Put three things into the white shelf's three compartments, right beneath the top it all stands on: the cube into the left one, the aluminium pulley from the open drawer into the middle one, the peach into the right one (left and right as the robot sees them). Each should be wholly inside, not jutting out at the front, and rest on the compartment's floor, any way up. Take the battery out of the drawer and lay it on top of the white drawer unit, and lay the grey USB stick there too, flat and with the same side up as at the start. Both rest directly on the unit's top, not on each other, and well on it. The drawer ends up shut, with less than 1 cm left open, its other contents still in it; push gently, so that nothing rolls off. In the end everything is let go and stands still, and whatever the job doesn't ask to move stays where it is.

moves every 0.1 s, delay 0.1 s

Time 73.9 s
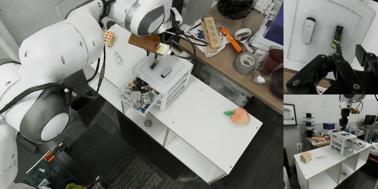C562 R512704403498600500406498535032e440617309

R503505505504470501500
R504505505504470501500
R504506506505470500500
R504506507505470500500
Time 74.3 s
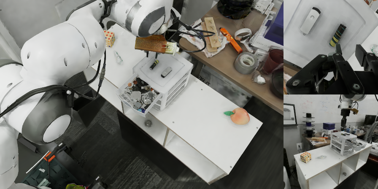C562 R511704403497600501400497507032e441617308

R505507508505470500496
R505507508505470500500
R506507509505470500500
R507507510505470500500
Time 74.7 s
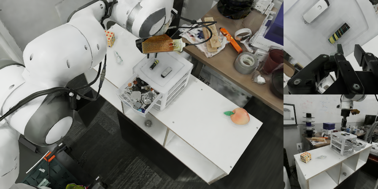C562 R511705403496600502402496479027e442617308

R507508510505470501500
R507508511506470501500
R508507511506470501500
R509506512506470500500
